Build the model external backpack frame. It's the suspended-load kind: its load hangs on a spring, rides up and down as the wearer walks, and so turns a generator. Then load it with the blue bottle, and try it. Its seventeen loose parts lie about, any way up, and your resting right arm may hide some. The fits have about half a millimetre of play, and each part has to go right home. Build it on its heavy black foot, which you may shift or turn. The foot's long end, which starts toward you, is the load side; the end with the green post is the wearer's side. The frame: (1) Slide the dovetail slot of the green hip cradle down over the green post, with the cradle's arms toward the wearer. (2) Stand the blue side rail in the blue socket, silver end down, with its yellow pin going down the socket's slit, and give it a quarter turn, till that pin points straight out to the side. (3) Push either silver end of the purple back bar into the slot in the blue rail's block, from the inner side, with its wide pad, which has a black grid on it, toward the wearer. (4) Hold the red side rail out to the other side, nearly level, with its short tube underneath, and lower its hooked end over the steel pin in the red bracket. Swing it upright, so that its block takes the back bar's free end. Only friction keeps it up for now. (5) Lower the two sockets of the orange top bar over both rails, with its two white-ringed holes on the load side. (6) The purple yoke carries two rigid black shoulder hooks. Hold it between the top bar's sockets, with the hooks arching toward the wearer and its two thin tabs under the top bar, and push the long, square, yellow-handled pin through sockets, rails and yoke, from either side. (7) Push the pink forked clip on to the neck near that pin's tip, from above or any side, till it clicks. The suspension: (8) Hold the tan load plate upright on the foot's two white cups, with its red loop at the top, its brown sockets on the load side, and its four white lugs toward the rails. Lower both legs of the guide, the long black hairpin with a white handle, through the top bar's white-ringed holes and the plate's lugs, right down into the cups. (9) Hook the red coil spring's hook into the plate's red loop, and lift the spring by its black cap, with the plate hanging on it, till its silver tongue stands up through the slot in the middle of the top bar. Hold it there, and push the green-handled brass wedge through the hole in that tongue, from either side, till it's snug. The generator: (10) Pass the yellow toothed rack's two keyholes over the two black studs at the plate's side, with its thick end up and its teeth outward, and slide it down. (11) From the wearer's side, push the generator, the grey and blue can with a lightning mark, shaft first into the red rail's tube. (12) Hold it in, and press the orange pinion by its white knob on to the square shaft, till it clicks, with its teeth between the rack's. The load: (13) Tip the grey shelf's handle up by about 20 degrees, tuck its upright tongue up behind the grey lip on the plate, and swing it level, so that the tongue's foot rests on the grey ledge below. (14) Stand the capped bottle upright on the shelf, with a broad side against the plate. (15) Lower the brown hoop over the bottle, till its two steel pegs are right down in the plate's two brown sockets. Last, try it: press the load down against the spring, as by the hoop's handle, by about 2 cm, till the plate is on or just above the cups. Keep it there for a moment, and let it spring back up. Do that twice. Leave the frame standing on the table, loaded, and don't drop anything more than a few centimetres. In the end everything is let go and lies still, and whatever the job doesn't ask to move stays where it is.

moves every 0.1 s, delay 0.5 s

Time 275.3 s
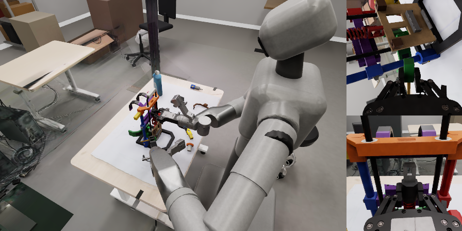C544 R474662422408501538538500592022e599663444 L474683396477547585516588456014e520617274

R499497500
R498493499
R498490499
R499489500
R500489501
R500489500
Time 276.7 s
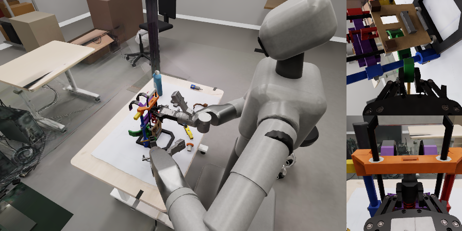C544 R473656421408501538538500592022e598663442 L474683396477547585516588456014e520617274

R500498500
hold
hold
hold
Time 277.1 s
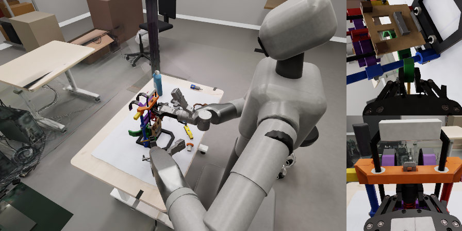C544 R473652421408501539539500592022e598664441 L474683396477547585516588456014e520617274

hold
hold
hold
hold
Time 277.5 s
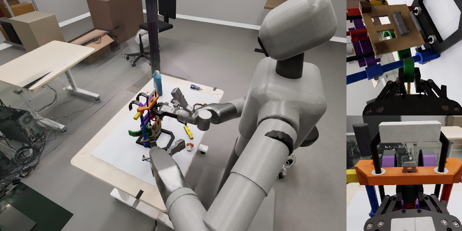C544 R473652421408501539539500592022e598664441 L474683396477547585516588456014e520617274

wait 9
L501491498494504499490
L503481496487509499490
L499469497486510501490
L498469497487510501490
L499470497487511501490
L499471497486511501490
L499470498486510501490
L499470498487510500490
L499471499487510500490
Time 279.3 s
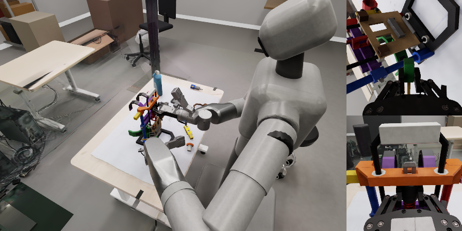C544 R473652421408501539539500592022e598664441 L476677394488563577512578438014e518613274

L498472499487510501490
L499472499486511501490
L499472498486511500490
L500472499486511500490
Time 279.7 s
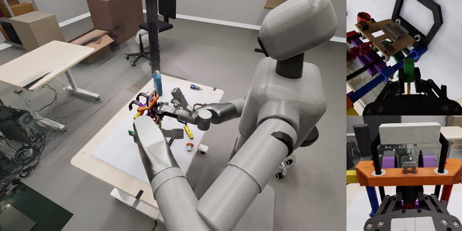C544 R473652421408501539539500592022e598664441 L478667391500578562503562422014e512610279

L500474498486510500490e484437526
L497474495485510501490
L494473492484510502490
L496473492484510502490e506421541
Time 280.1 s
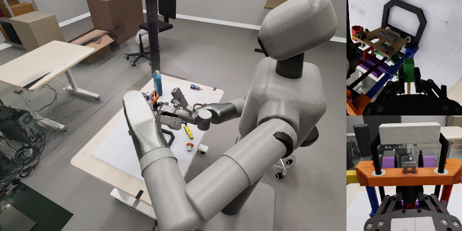C544 R473652421408501539539500592022e598664441 L478657388509590543490544411013e505604288

L495473492483510502490
L496475498484509502490
L499478505486508502490
L504487518491504503490
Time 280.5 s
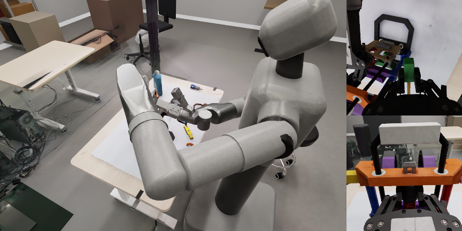C544 R473652421408501539539500592022e598664441 L481647388518596522477526406014e499583300

L506495528496501503490
L507500522
L508501523
L510501530
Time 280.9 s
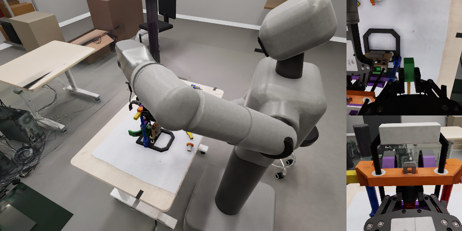C544 R473652421408501539539500592022e598664441 L482637387521598499463507407014e503557318

L509501523
L506502519501500502490
L506503521502499503490
L507502517
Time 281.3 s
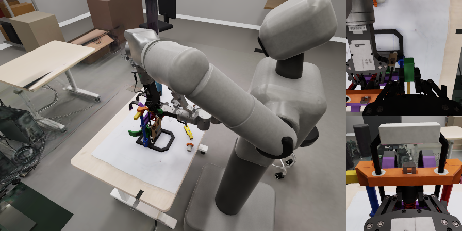C544 R473652421408501539539500592022e598664441 L484635396518598493461501408014e507551332

L504503513501501502490
L503504514501500503490
L504504512501500503490e506497509
L503505509502500504490
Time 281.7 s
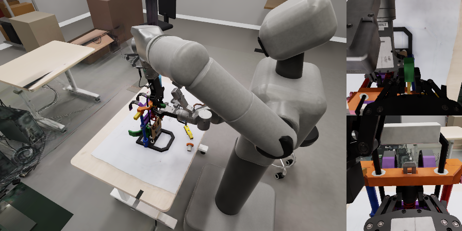C544 R473652421408501539539500592022e598664441 L487635405517598494461501408014e508551339

L500505506502500505490
L501505505501501504490
L501503503
L502503503501500503490
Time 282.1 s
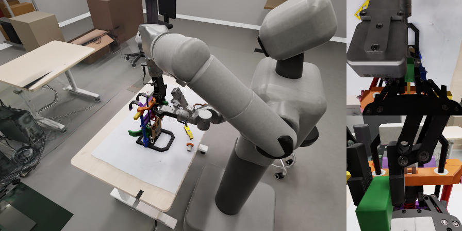C544 R473652421408501539539500592022e598664441 L489637411513599496461501408014e509551343

L501504504502500504490
L501505504502500504490e498502497
L501503504e496504497
L503502502
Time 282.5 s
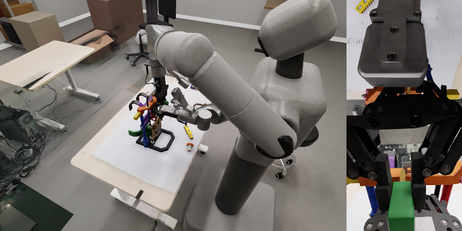C544 R473652421408501539539500592022e598664441 L490639413508600498461501408014e511549344

hold
hold
hold
hold
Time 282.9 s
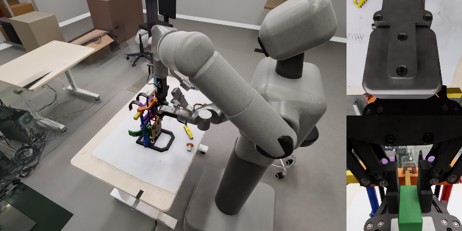C544 R473652421408501539539500592022e598664441 L490640415502600500461501408014e511549344

L499501501
L499501501
hold
hold
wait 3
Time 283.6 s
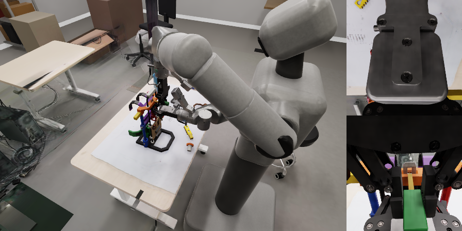C544 R473652421408501539539500592022e598664441 L490641415502600500461501408014e510550343

hold
hold
L500501500
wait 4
L499500500
L497500501
L496500501
L496501500
L497501500
L497500501
L496500501
L496500501
L497501501
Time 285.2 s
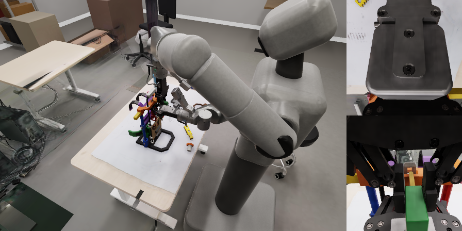C544 R473652421408501539539500592022e598664441 L489641416503600501461502408014e510550344

L497501501
hold
hold
hold
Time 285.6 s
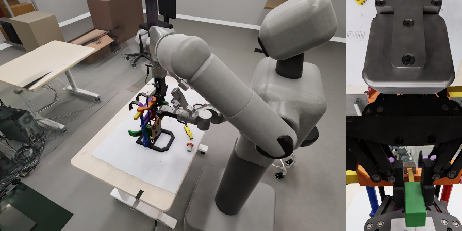C544 R473652421408501539539500592022e598664441 L487641416502600501461501408014e510551345

hold
L498500501
L495500502
L493500502
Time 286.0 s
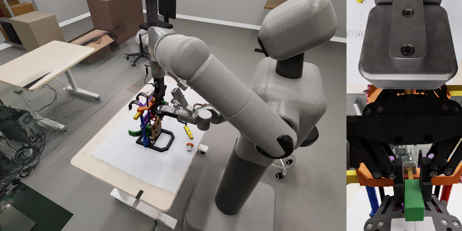C544 R473652421408501539539500592022e598664441 L487641417502600501461501408014e509552345

L493500503
L496500502
L496500501
L495500502
L494500502
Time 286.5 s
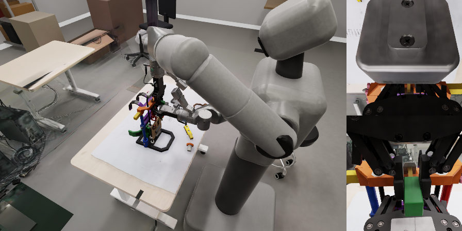C544 R473652421408501539539500592022e598664441 L485641417502600500461501408014e509552346

L494500502
L496500502
L496500501
L496500500
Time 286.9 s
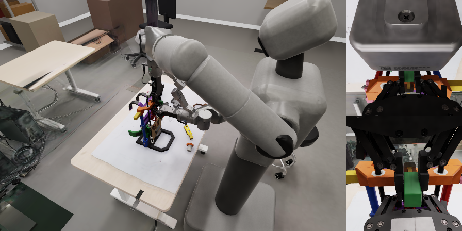C544 R473651421408501539539500592022e598664441 L483641418502600500461501408014e509553347

L497500500
L497500500
L497500500
L497500500
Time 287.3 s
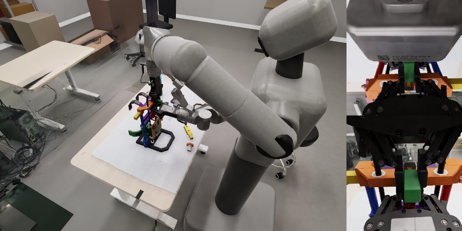C544 R473651422408501539539500592022e598664441 L482641419503600500460501408014e509554348

L497500500
L497500500
L497500500
L497500500
L497500500
L497500500
L497500500
L497500500
L496501500
L495501500
L494501501
L493501501
L494501501
L495501500
L496501500
L496500500
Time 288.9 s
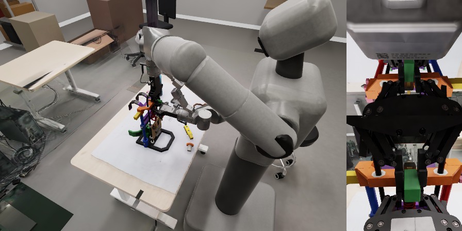C544 R473651422408501539539500592022e598664441 L482641419503600500460502408014e508555348

L496500500
L496500500
L496500500
L496500500
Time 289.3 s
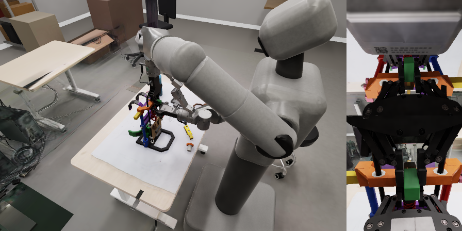C544 R473651422408501539539500592022e598664441 L481642419503600500460501408013e508555349

L496500500
L496500500
L496500500
L496500500
L496500500
L496500500
L496500500
L498500500
L499500500
R500500499500500499514 L499500500500499501514
R500500499500500499512 L499500500500499501512
R500500499500500500510 L499500500500500501510
hold
R500501502
R500501503
R500501503
R500501502
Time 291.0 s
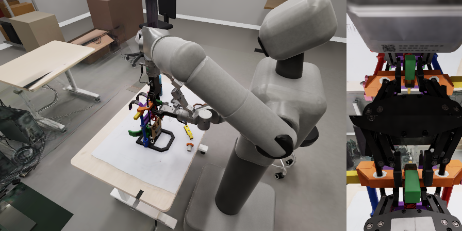C544 R473651421408501538538500592032e598664441 L481642419502600500461501408023e508555349

R500501502
R500501503
R500501503
R500501502
R500501502
R500501503
R500501503
R500501502
R500501502
R500501503
R500501503
R500501502
R502501502 L506490498
R504502502 L511480495500500499500
R514502497 L506475485
R523502493 L499477475
R517502494 L497485480
R514502495 L493493478
R517501495e518504492 L491499471
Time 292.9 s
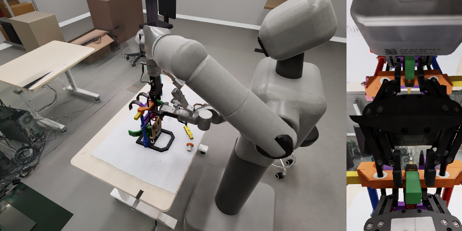C544 R473651421408501538538500592032e598664441 L483640419502600500460501408024e509553348

R518502493e520504490 L488498469
R511504497 L493499481
R504501500 L495499485
L495499484
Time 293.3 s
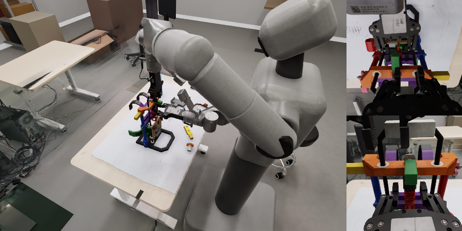C544 R480651418408501538538500592032e603665441 L483632411502600500460501408024e510549340

L494499484
R500501502e505501494 L496499488
R500501502e506501494 L497499490
L497499492
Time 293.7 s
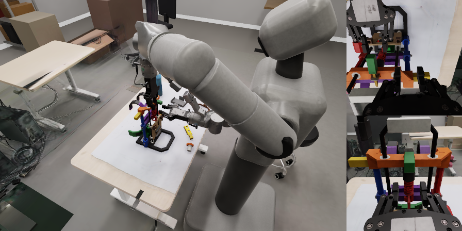C544 R485651416408501538538500592032e608666438 L479632401502600500460501408024e510548332

L497500493
L497500493
L498499493
L498499493
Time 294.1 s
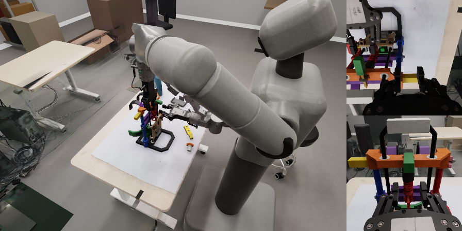C544 R485651416408501538538499592032e609666438 L478632396503600500460501408024e509547327

L498499496
L499500498
hold
hold
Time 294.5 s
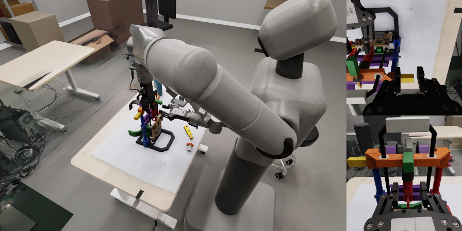C544 R485651416408501539539500592032e609666437 L477632393503600500460501408024e509548325

hold
R505506511499496495500 L506508503502493497500
R510512523499491489500 L513516506504486495500
R514512534499490487500 L517521505505483494500
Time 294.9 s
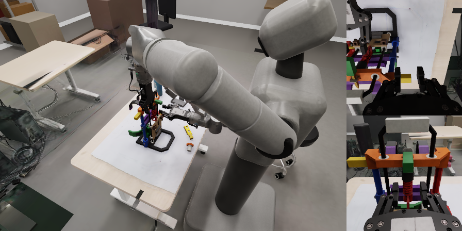C544 R485651416408501539539500592032e610666438 L476632392503600500460501408024e509548323

R514510534499490488500 L517522504505483494500
R514510534499491488500 L517521504504483494505
R514511534500491487500 L517521505504483493505e489517486
R513510534500490488500 L516521505504483493506e487521483
R513509535500490488500e519479530 L518521506505483493500
R513510535500491487500e516478528 L519520508505483493500
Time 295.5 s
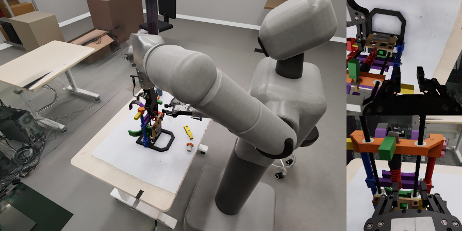C544 R489657424405517526526497597032e617663448 L481637394508599508479509403024e508549321

R513510535499491487500 L518521506505483494500
R512510536500491488500 L517522504505483494500e490524482
R512510538501491488500 L518521504504484493500e488529481
R512511537501491487500 L519520507505484492506
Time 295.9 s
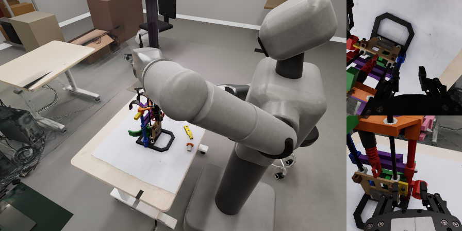C544 R494663436407536510509496599032e625655463 L487646397513598517506516401030e505554316

R511511538501491487500 L518520507505483493506
R506505525501495493500 L518521506505483493506
R501500514 L518521505505483493500e494525487
L518521504504483493500e494527487
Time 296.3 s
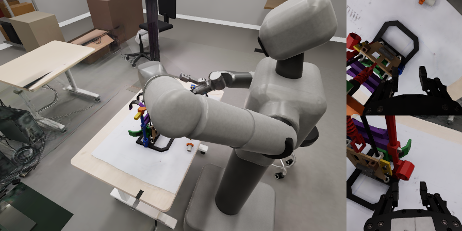C544 R500668447416553495493499600032e630645474 L493654400515595527532522408031e503560311

L519521506505484493500
L519521506505484493500
L519521505504483493500
L518521505504483493500
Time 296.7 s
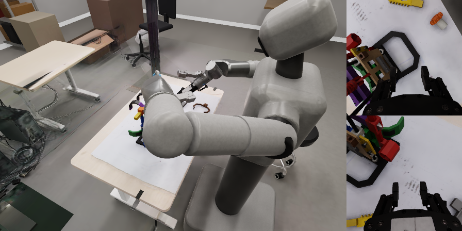C544 R503672458425564487483500599032e630635483 L500662403515591539555525421038e500568306

L519521505505484493500
L519521505505484493500
L519521505504483493500
L519521505504483493500e500537497
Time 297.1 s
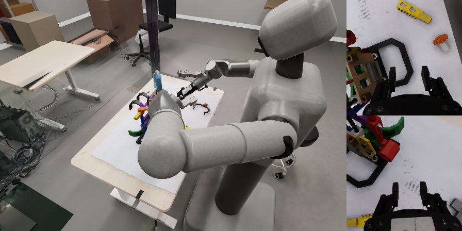C544 R503672458425564487483500599032e630635483 L506670406511586549575525439038e498578302

L520522505504484493500e501539498
L520522505504484492500
L520522505505484492500
L521521506505484493500
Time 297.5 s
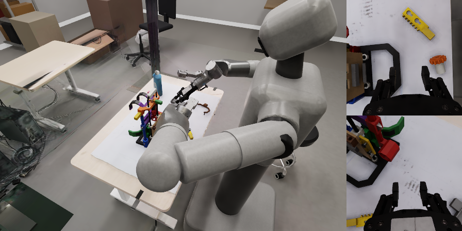C544 R503672458425564487483500599032e630635483 L512678409505581558590522462038e497588301

L522522506504484493500
L516513504503491495500
L514512503502492495500
Re499496503 L509512505503489496500
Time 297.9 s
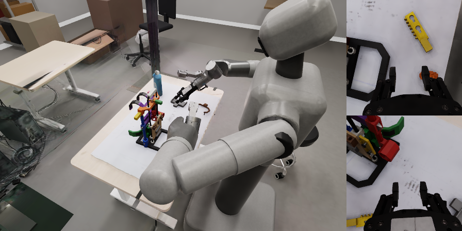C544 R503672458425564487483500599032e630635483 L517686411496577564598516487038e498602301

Re499495504 L513514504503490495500e508527504
L508509502502495497500e506517501
L506507502501496498500
L504506503501494498500
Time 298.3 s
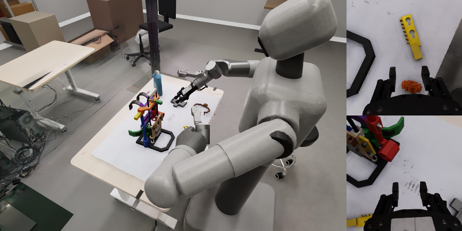C544 R503672458425564487483500599032e630635483 L523693413489574566599509507038e499613303

L507507503501495497500
L506506503502496498500
L505506503502495498500
L505507502501495498500
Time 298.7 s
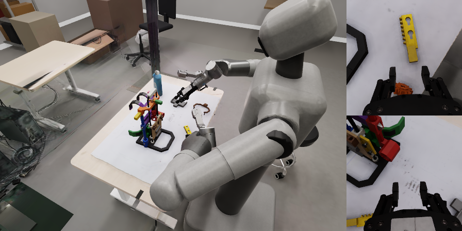C544 R503672458425564487483500598032e630634484 L526696414484572567598504519038e501620304

L505506502501496498500
L503503502
L501502501
hold
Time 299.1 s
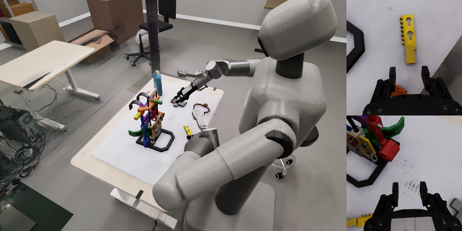C544 R503672458425564487483500599032e630634484 L527699415481571568597501526038e502624306

hold
hold
L498508509
L497513515
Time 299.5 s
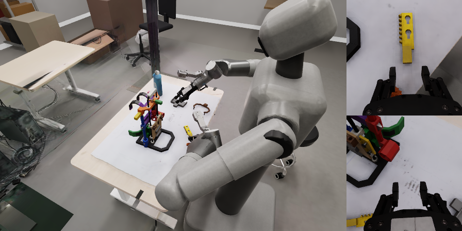C544 R503672458425564487483500599032e630634484 L529700416479571568595499530038e504627307

L496514515
L498510509
L498508507
L499507507
L498507508
L499506506
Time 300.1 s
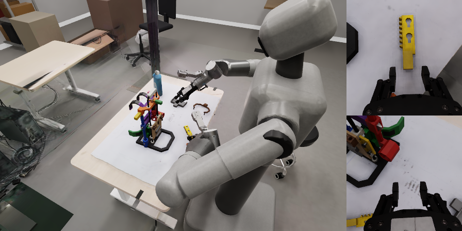C544 R503672458425564487483500599032e630634484 L528704419479571568595499530038e504629310

L499505505
L499505505
L499505505
L499505505
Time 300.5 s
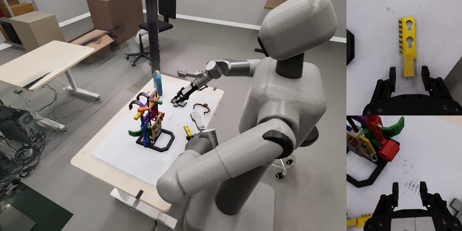C544 R503672458425564487483500599032e630634484 L527707422479571568595499530038e504631313

L500503503500501500462
L500501502500501500462
L500500500499500500474
L499500500499500501484
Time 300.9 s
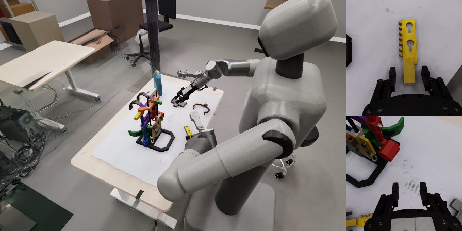C544 R503672458425564487483500599032e630634484 L526709424479571568595499530038e504632315

L500500500500500501484
L500500500500500500484
hold
hold
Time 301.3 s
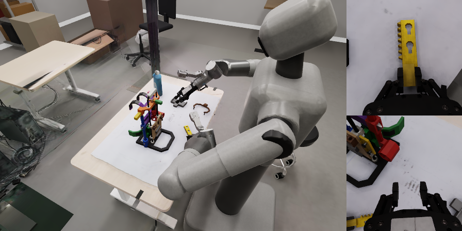C544 R503672458425564487483500599032e630634484 L526710425480571568596499530016e504632316

hold
hold
L500485500
L500470500
